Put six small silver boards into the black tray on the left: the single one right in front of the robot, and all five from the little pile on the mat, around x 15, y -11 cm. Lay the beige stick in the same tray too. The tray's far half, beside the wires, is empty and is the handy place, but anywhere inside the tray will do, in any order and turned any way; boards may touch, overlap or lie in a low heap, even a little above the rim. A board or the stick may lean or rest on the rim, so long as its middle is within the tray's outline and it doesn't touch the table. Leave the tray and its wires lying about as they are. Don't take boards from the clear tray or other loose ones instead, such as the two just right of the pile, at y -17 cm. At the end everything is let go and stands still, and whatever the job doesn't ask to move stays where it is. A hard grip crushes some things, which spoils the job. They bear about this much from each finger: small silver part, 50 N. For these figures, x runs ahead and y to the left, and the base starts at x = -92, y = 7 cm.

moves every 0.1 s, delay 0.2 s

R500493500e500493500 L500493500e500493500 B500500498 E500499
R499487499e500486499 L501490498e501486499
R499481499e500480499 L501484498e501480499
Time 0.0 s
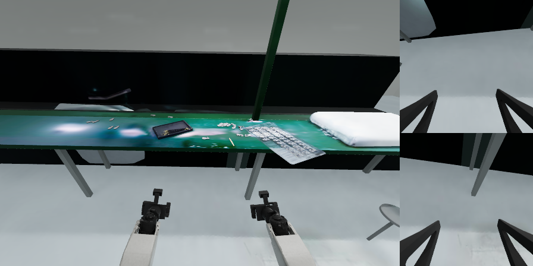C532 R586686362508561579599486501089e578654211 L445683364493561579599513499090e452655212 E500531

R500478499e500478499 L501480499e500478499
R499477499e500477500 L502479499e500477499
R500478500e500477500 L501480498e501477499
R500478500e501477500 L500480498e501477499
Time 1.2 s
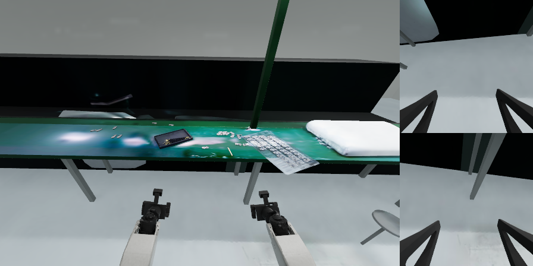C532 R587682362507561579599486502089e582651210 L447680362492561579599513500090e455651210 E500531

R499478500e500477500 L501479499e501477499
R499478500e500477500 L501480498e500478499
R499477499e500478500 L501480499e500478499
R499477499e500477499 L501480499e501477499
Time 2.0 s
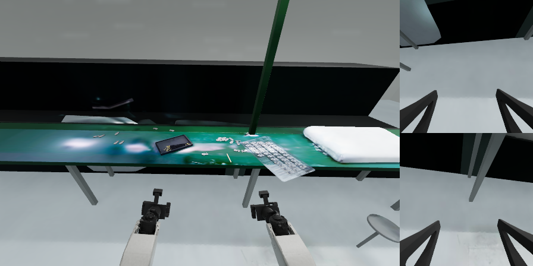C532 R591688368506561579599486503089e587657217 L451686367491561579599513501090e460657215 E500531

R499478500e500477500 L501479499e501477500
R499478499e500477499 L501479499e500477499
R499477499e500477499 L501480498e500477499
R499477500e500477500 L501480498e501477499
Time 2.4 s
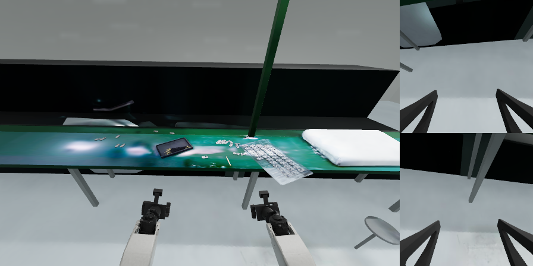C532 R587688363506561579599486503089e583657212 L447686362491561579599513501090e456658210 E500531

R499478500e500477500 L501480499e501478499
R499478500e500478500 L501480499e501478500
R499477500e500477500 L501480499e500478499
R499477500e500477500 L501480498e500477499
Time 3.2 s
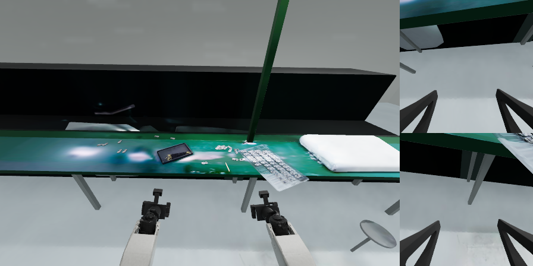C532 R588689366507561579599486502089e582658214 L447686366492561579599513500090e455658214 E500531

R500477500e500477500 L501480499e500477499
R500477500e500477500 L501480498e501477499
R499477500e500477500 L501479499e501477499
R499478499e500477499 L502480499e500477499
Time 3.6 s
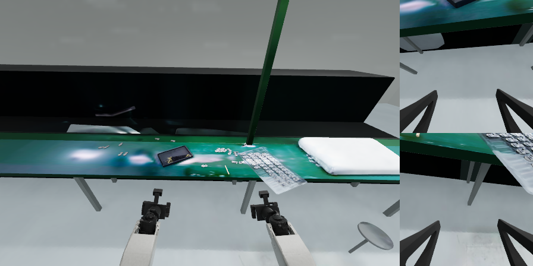C533 R585693361508561579599486502089e578662209 L444691362492561579599513499090e451662210 E500531

R500477500e500477500 L501480499e500477499
R500477500e500477500 L500480498e500478499
R500477500e500478500 L500480498e501478499
R500478500e500477500 L501480498e501477499
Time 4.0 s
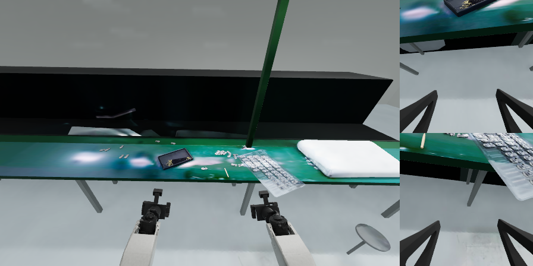C532 R587689364507561579599486503089e581658213 L446687364492561579599513500090e454659212 E500531

R500477500e500477500 L502480499e501477500
R500477500e500477500 L501480499e500477500
R500477500e500477500 L501480499e500477499
R500477500e500477500 L501480499e501477499
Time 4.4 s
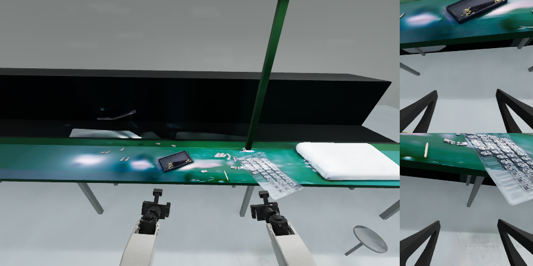C532 R588691362507561579599486502089e581660211 L447689363492561579599513500090e454660211 E500531

R500477500e500477500 L501480499e501477499
R500477500e500477500 L501479498e500477499
R501477500e500477500 L501479498e500477499
R500477500e500477500 L501480498e501477499
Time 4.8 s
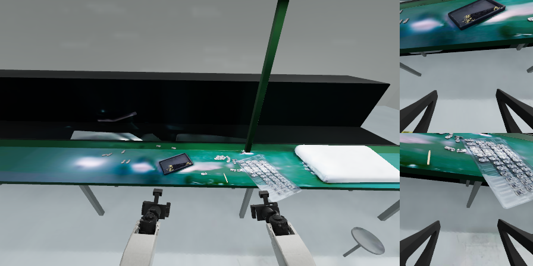C532 R587688365507561579599486503089e582657213 L447685365492561579599513500090e455657213 E500531

R500478500e500477500 L501480499e501478500
R500477500e500478500 L501480499e501478500
R500477500e500477500 L501480499e500477500
R500477500e500477500 L501480498e500477499
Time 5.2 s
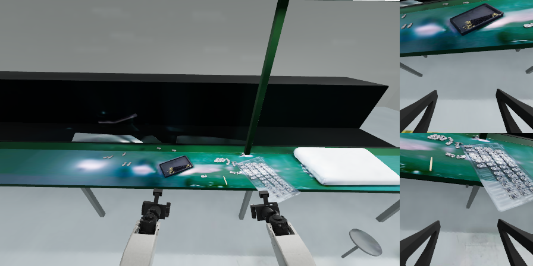C532 R587683363507561579599486502089e581652211 L447681363492561579599513500090e454652211 E500531

R500477500e500477500 L501480499e501477499
R500477500e500477500 L501480499e500477499
R500483500e500483500 L501486499e501483499
R500490500e500490500 L501493498e501490499
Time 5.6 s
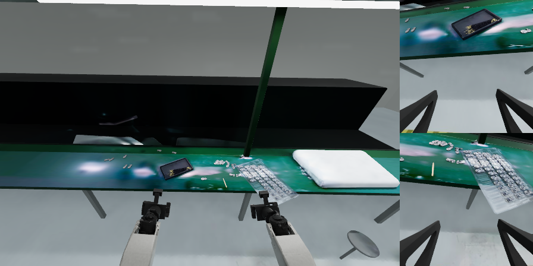C532 R587688362508561579599486501089e579658211 L446686363493561579599513499090e453658211 E500531

R500496500e500496500 L501499498e501496499
R500498500e500497500 L501501498e500497499
Re500498500 L501501499e500498499
Re500498500 L501501499e501498499
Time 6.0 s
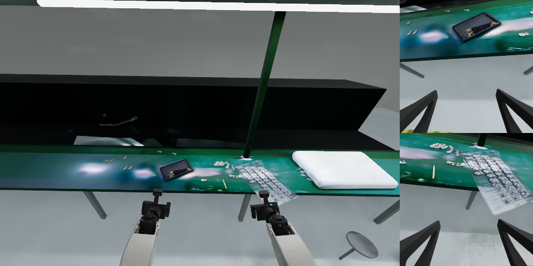C532 R591686364506561579599486503089e587656212 L450684362491561579599513501090e460656211 E500531

R500498500
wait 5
R500498500
hold
hold
R500498501
hold
hold
hold
B505502500
B509504500
B514505500
B517507500
B519508500
B519509500
B519509500
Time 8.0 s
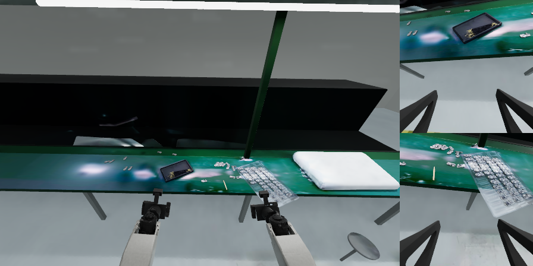C532 R585688365507561579599486503089e580657213 L445685364492561579599513500090e453657212 E500531

B519509500
B519509500
B518509500
B518509500
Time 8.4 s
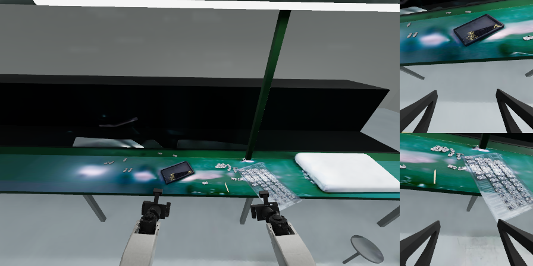C532 R588688364507561579599486502089e582657212 L447686364492561579599513500090e455658212 E500531

B518508500
B519508500
B519508500
B519509500
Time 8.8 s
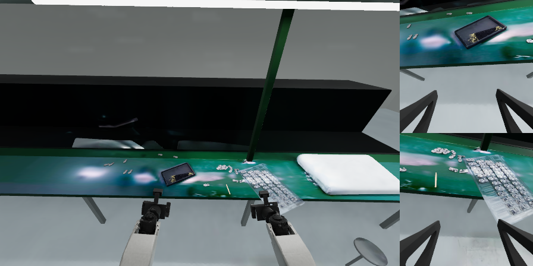C532 R586689365506561579599486503089e581658213 L445687364491561579599513501090e454659212 E500531

B519509500
B519509500
B519509500
B519509500
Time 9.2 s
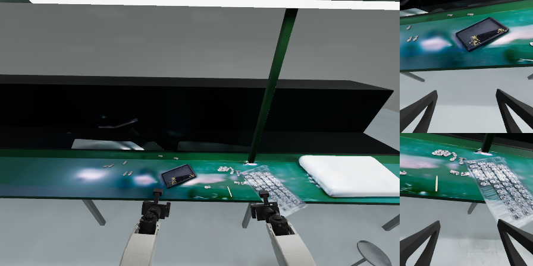C532 R585693362507561579599486502089e578662210 L444690363492561579599513499090e451662211 E500531

B518509500
B518509500
B518508500
B519508500
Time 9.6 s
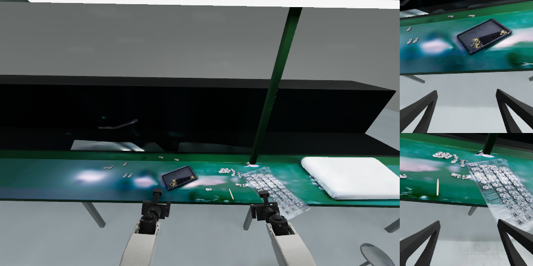C532 R584689364508561579599486502089e577659213 L444687365492561579599513499090e450659213 E500531

B519508500
B519509500
B519509500
B519509500
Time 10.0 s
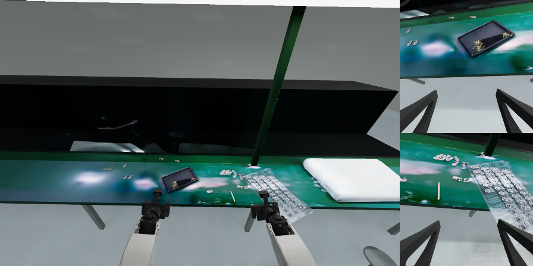C533 R586692362507561579599486503089e581661211 L446689362492561579599513500090e454661210 E500531

B519509500
B519509500
B518509500
B518509500
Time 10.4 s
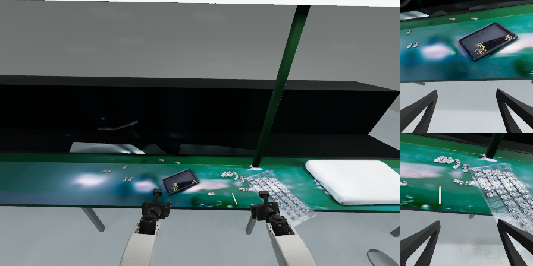C532 R586689364507561579599486502089e579658212 L446686365492561579599513499090e453658213 E500531

B518508500
B519508500
B519508500
B519509500
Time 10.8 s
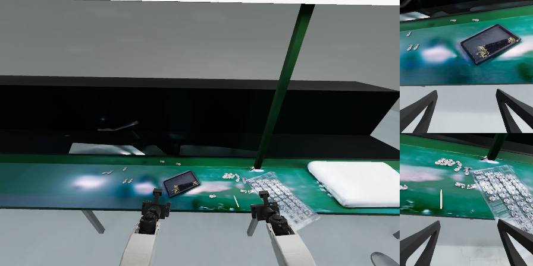C532 R588688365506561579599486503089e583657213 L448685364491561579599513501090e457657212 E500531

B519509500
B519509500
B519509500
B518509500
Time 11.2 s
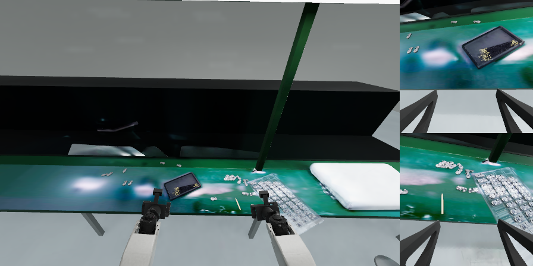C532 R580689365508561579599486501089e573658213 L440686366493561579599513499090e446658214 E500531

B518509500
B518508500
B519508500
B519508500
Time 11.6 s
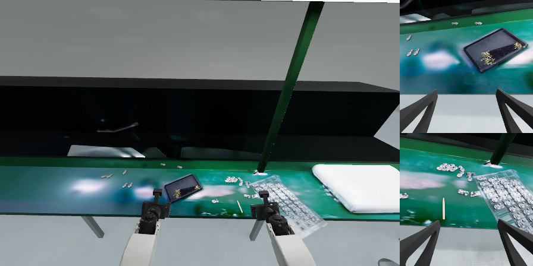C532 R587688365507561579599486502089e581658213 L446686365492561579599513500090e454658213 E500531

B519509500
R499498500 B519509500
B519509500
B519509500
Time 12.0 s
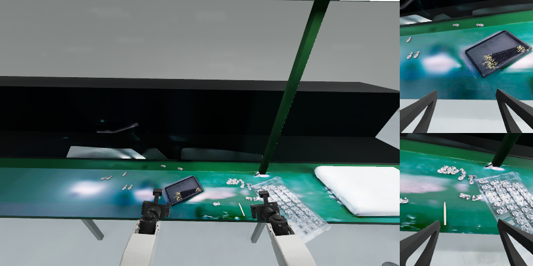C532 R586687365507561579599486502089e580656213 L446684365492561579599513500090e453656213 E500531

B519509500
B518509500
B518509500
B518508500
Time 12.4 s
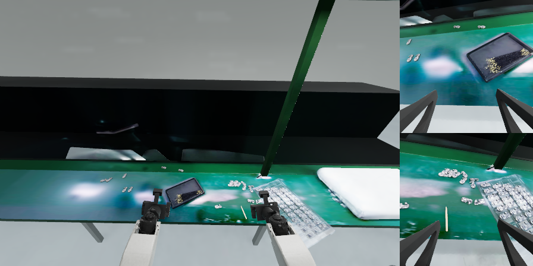C533 R588690362507561579599486502089e581659210 L448688362492561579599513499090e455660210 E500531

B519508500
B519508500
B519509500
B519509500
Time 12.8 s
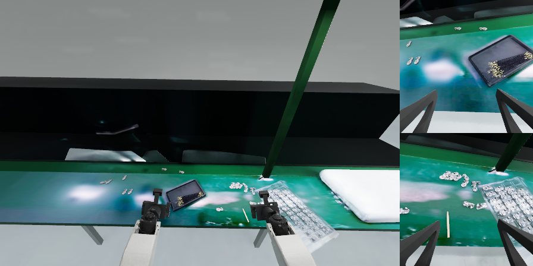C532 R585688364507561579599486502089e579658212 L444686364492561579599513500090e452658212 E500531

B519509500
B519509500
B519509500
B518509500
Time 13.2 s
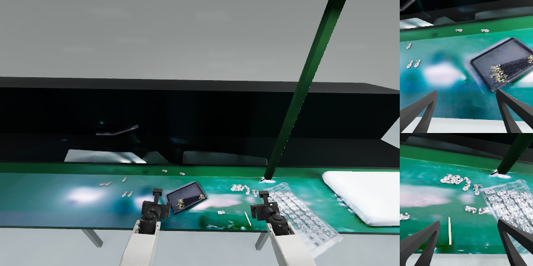C532 R585687363507561579599486502089e579656212 L445685364492561579599513499090e452657212 E500531

B518509500
B518508500
B519508500
B519508500
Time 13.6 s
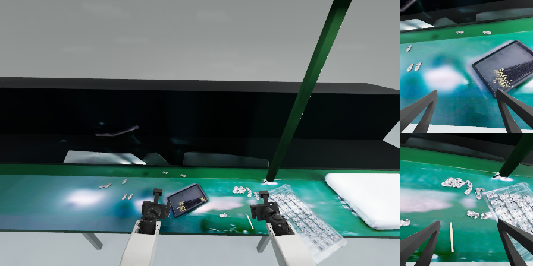C532 R589688365506561579599486503089e584657214 L449685364491561579599513501090e458657213 E500531

B519509500
B519509500
B519509500
B519509500
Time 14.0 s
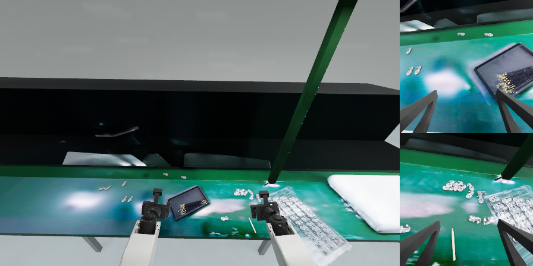C532 R585688368506561579599486504089e581658216 L445686366491561579599513501090e454658214 E500531

B519509500
B518509500
B518509500
B518508500
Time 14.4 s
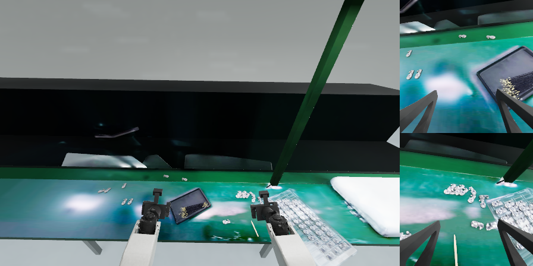C532 R585687364508561579599486501089e578657213 L444685365493561579599513499090e451657213 E500531

B519508500
B519508500
B519509500
B519509500
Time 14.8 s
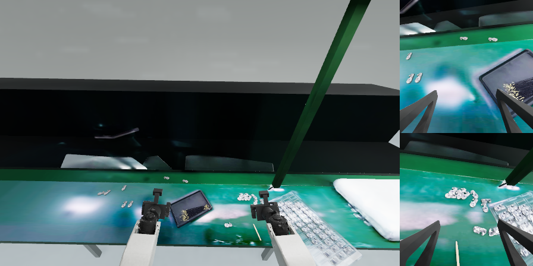C533 R586692363507561579599486502089e579661212 L445689364492561579599513500090e452661212 E500531

B519509500
B519509500
B519509500
B518509500
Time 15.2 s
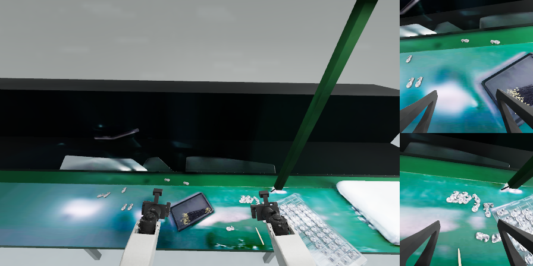C532 R585692367507561579599486502089e579661215 L445689367492561579599513500090e452661215 E500531

B518509500
B518508500
B519508500
B519508500
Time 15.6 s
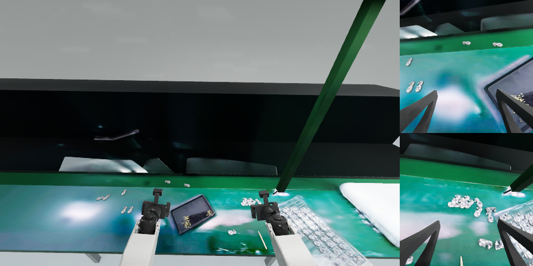C532 R588688363507561579599486502089e583657211 L448685363492561579599513500090e456657211 E500531

B519509500
B519509500
B519509500
B519509500
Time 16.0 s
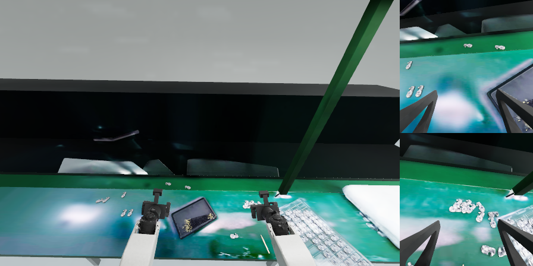C532 R583690366506561579599486503089e578659215 L443687365491561579599513501090e451659213 E500531

B518509500
B518509500
R501498500 B518508500
B519508500
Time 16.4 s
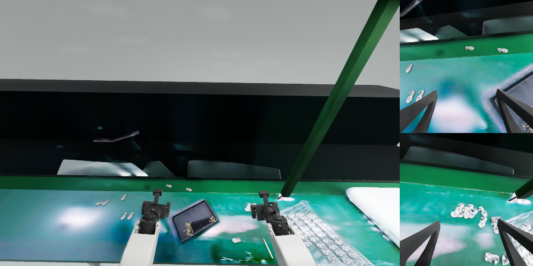C532 R585690368508561579599486501089e577660217 L444688369493561579599513499090e451660217 E500531

B519508500
B519509500
B519509500
B519509500
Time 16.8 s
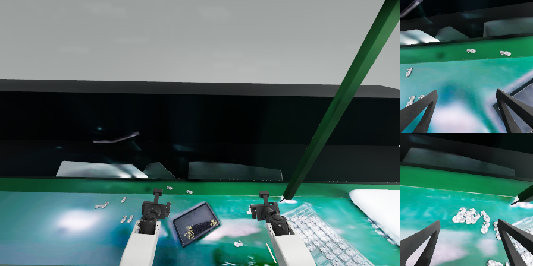C532 R586689365507561579599486502089e580658213 L446686365492561579599513500090e453658213 E500531

B519509500
B519509500
B518509500
B518509500
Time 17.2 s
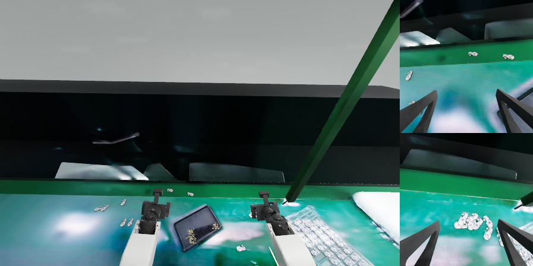C532 R584687361508561579599486501089e577656209 L444684362493561579599513499090e450656210 E500531

B518508500
B519508500
B519508500
B519509500
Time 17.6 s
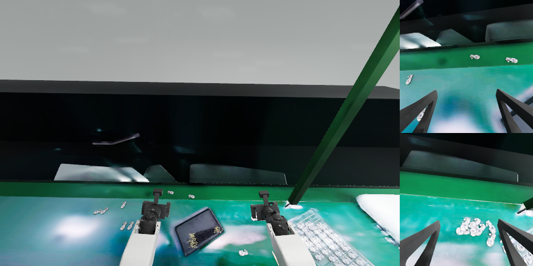C533 R583693368507561579599486502089e577662216 L443690368492561579599513500090e450662216 E500531

B519509500
B519509500
B519509500
B519509500
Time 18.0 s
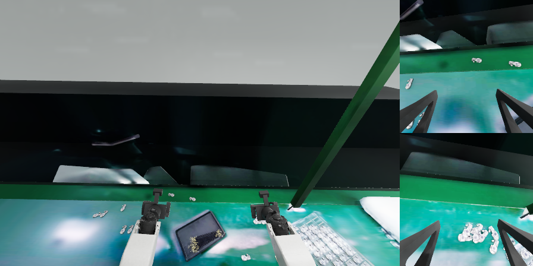C531 R585687371507561579599486502089e578657220 L444685372492561579599513499090e451657220 E500531

B514507500
B509505500
B505503500
hold
